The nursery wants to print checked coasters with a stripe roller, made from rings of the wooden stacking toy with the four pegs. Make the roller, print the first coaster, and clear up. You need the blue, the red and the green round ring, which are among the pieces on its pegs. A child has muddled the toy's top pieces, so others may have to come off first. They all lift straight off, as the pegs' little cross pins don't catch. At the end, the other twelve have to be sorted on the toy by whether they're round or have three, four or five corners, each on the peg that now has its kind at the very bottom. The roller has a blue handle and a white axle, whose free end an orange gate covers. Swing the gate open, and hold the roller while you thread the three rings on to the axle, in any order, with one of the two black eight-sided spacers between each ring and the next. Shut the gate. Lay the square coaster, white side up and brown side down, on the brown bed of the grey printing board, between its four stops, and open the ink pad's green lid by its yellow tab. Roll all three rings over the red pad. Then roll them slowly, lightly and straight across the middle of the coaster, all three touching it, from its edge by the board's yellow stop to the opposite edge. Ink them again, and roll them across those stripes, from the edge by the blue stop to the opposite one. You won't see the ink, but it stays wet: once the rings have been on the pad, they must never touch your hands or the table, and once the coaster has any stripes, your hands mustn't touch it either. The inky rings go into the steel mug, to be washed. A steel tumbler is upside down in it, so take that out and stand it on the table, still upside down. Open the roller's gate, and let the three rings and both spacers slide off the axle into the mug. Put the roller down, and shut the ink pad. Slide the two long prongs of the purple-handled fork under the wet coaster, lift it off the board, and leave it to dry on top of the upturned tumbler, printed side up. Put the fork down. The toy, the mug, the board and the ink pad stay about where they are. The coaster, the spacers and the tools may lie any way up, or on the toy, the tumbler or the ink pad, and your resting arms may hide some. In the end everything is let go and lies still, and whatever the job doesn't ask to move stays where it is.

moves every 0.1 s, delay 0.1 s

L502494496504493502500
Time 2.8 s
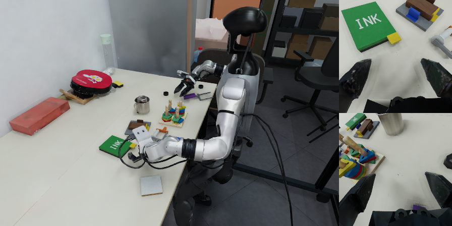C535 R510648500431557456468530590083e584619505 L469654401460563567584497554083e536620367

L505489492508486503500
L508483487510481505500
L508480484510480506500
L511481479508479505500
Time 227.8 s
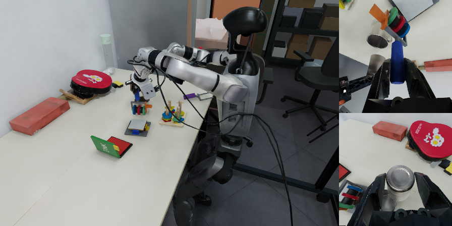C535 R455614490414549489488502599047e540595502 L465618451475586544422508438020e507568402

R504516529502508499490
R511525527502508499490
R514528529501509501490
R508515519501505502490
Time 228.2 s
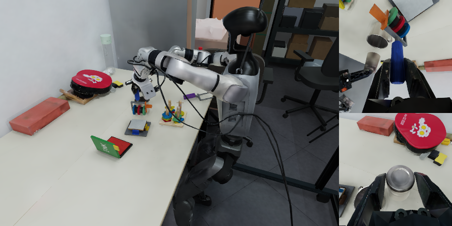C535 R458623502414551499500502600047e544599504 L465618451475586544422508438020e507568402

R511514511501505502490
R517522508502506501490
R524530506501507501490
R515516502501504502490
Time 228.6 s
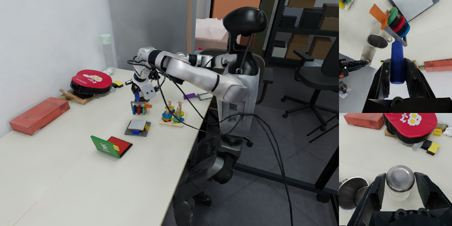C535 R465632506414551506507501600047e549605506 L465618451475586544422508438020e507568402

R507512500500502502490
R502515500
R502521501
R501520502
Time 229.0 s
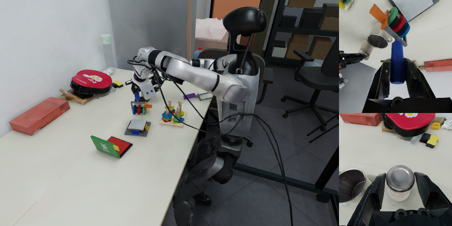C535 R466636506413550507509502600047e553609507 L465618451475586544422508438020e507568402

R501513502
R502508502
R502505501501500500518
R502505501501500499518
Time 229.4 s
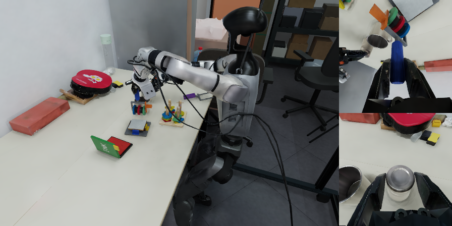C535 R466639506413549508510502599050e553610506 L465618451475586544422508438020e507568402

R502505500501500499513
R503506500
R502505500
R501504499
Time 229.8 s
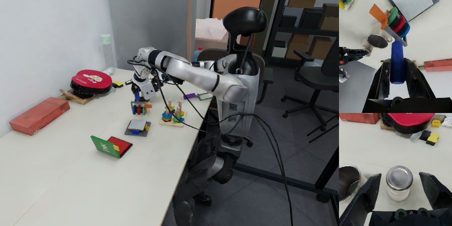C535 R466639506413549508510502599063e553610506 L465618451475586544422508438020e507568402

R501502500
R505494500
R510486499
R512479498
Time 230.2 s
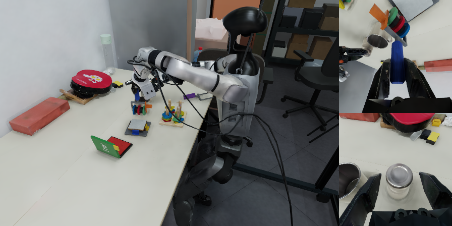C535 R468639506414550508509500600063e554610506 L465618451475586544422508438020e507568402

R511476496
R507484497
R503492498
R501497500
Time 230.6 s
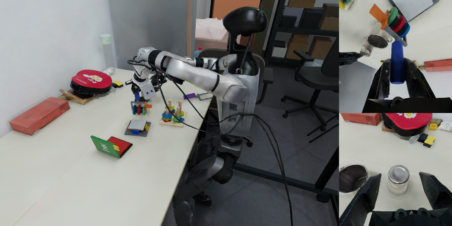C535 R471633505414550508509500600063e557608509 L465618451475586544422508438020e507568402

R500497502
R500497501
R500497501
R500497501
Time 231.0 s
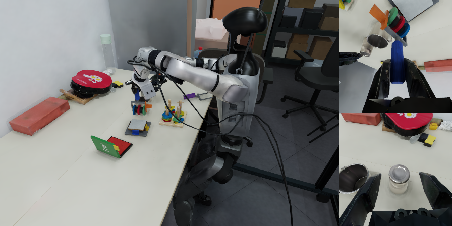C535 R471633505414550508509501600063e557608509 L465618451475586544422508438020e507568402

hold
hold
hold
hold
R507498503502494495460 L501489501507499498490
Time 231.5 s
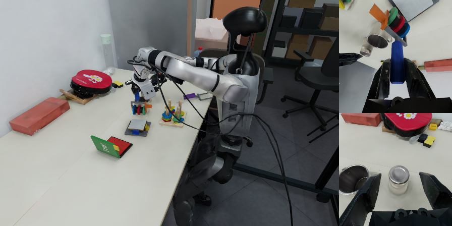C535 R471632505413550508509501600063e557607509 L465618451475586544422508438020e507568402

R514496505504487491460 L501479501514497496490
R517496503505482487460 L503476503520496494490
R518499497505481486475 L505479507522497494490
R517501495505482485488 L506485508523497494490
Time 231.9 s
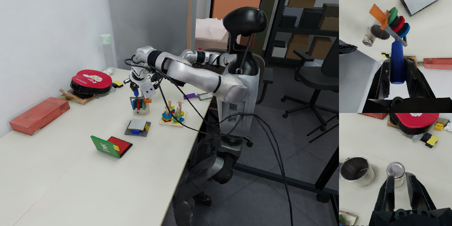C535 R475629507418557497494496600012e558601512 L464611450475579556425521437020e507568396

R516502496506483485500 L507492507522497493490
R515502491505483485500 L507497508522497493490
R514502490506483484500 L508499509523498494490
R513502486506483484500 L507504509523497494490
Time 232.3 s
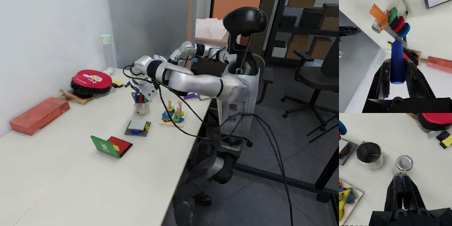C535 R480627502431570483470493595001e556593513 L465610450477564573431542441020e508572388

R511502484507484484500 L507506510524497494490
R510503478506484484500 L507510510524497494490
R508502474506484485500 L505512509524497495490
R506502472506485485500 L504514508524497496490
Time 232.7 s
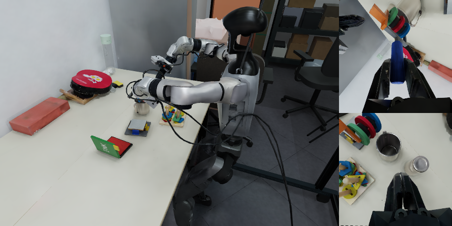C535 R482625493448581473447494585001e550586510 L467615452477546586438561450020e509579382

R504501474506487487500 L502513507522497496490
R503501482505491490500 L501510505517497497490
R502502487504493492500 L500502505511499499490
R500502489504495494500 L500496503506500500490
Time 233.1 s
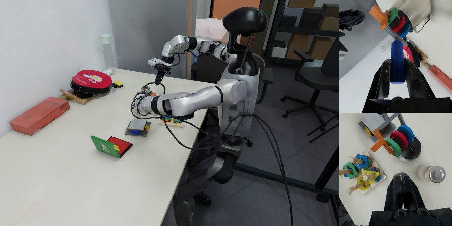C535 R484624482465589470432498574001e543582505 L467622453475529592443573462020e508587380

R499501490503496495500 L501495503503500500490
R499500493503497496500 L501497501
R498500495503498497500 L501498501
R498500495503498497500 L501498501
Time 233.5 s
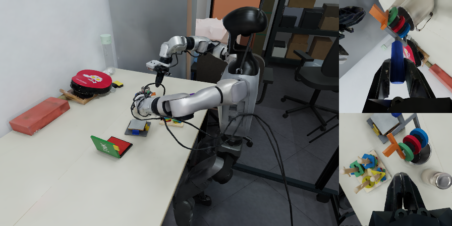C535 R484624477473591470427501568001e539580501 L467621453474526593443573463020e508587380

R498500496502499498500 L501498501
R498499497502499498500 L502499501
R498499496502499498500
R497499499
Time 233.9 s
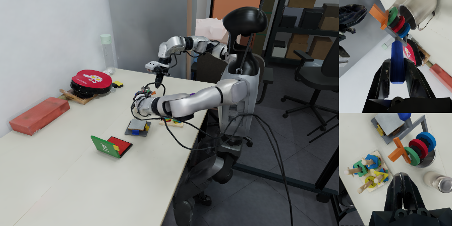C535 R484624474476592470425502566001e537579499 L467621454474525593443574464020e508588380

R497500502
R497500504
R498500503
R498500503
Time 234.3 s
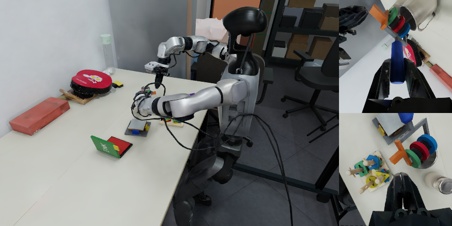C535 R484624474477593470425503566001e536579498 L467621454474525593443574464020e508588380

R498500503
R498499503
R498499502
hold
hold
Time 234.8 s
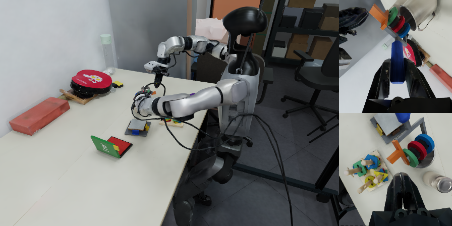C535 R483624475476593471425501566001e536578498 L467621453474525593443574464020e508588380

hold
hold
R498509497
R496517494499499500500
R495519491
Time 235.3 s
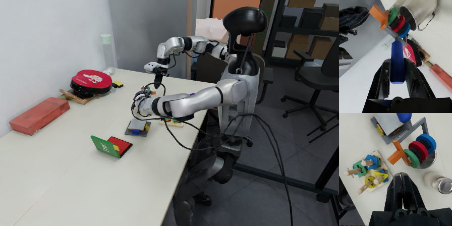C535 R483627473478593471424502565001e536580497 L467621453474525593443574464020e508588380

R494515491498500501500
R499505489
R503497489
R507492486
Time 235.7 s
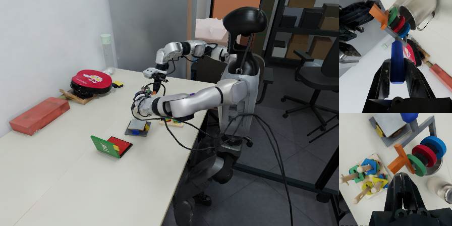C535 R482630471476593471425501566001e534582496 L467621453474525593443574464020e508588380

R508490483
R507489482
R505489481
R503489481
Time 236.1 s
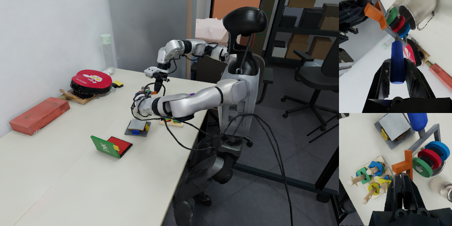C535 R484627467476593471425502566001e534581495 L467621453474525593443574464020e508588380

R501490481
R498491483
R496493486
R494494490
